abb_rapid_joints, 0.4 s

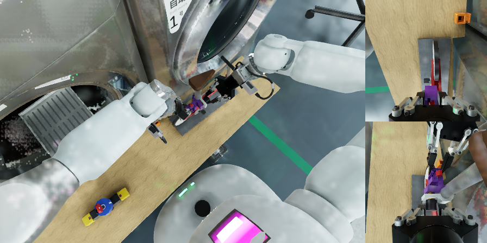R joints 3 -1 -46 115 26 -14 -53, 394 -282 415, 27 42 -87, 96 -6 27, 24. L joints -45 -85 92 -89 92 -32 -23, 413 -200 411, -4 -47 -88, 100 -7 -1, 25. Camera 203 13 1180, 23 -20 -95, -66 -75 0
T_ROB_R: MoveAbsJ [3.2,-1.3,-46.4,115.3,26.4,-13.8,-53.1], vmax, fine, tool0;
T_ROB_R: g_MoveTo 24.1;
T_ROB_L: MoveAbsJ [-45.4,-84.7,91.7,-89.0,92.2,-31.8,-22.5], vmax, fine, tool0;
T_ROB_L: g_MoveTo 25.3;

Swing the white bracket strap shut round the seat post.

T_ROB_R: MoveAbsJ [3.3,-1.2,-46.7,114.9,26.7,-13.3,-53.2], vmax, fine, tool0;
T_ROB_R: g_MoveTo 46.1;
T_ROB_L: g_MoveTo 9.6;
